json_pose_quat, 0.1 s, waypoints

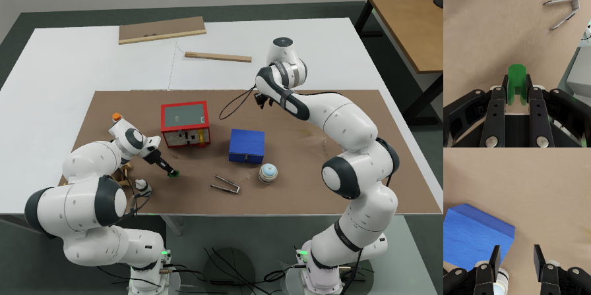R 614 -157 248, 3 1 -100, 35 -94 0, 43. L 353 287 67, -27 -58 -77, -61 -51 60, 25. Camera -143 49 1130, 51 0 -86, 0 -100 -1
{"right": {"position": [0.614, -0.157, 0.248], "rotation": [0.002, -0.984, -0.178, -0.014], "gripper": 0.043}, "left": {"position": [0.353, 0.287, 0.067], "rotation": [0.340, 0.870, -0.358, -0.013], "gripper": 0.025}}

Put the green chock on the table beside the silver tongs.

{"right": {"rotation": [0.004, -0.984, -0.179, -0.010], "gripper": 0.044}, "left": {"position": [0.301, 0.208, 0.067], "rotation": [0.374, 0.703, -0.591, 0.129], "gripper": 0.000}}
